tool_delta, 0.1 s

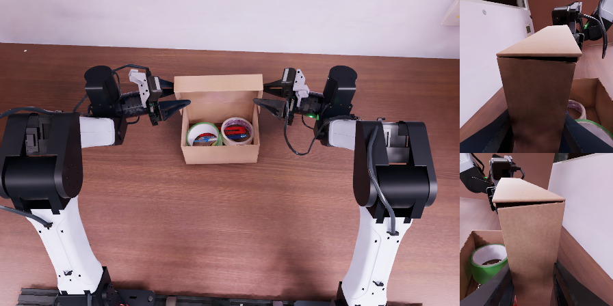R 69 632 472, -96 4 26, 25 -17 95, 36. L -112 632 471, 96 4 26, 25 18 -95, 36. Camera 802, 0 89 45, 100 0 0

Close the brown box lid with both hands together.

R492475501504500478497 L486517495499500524497
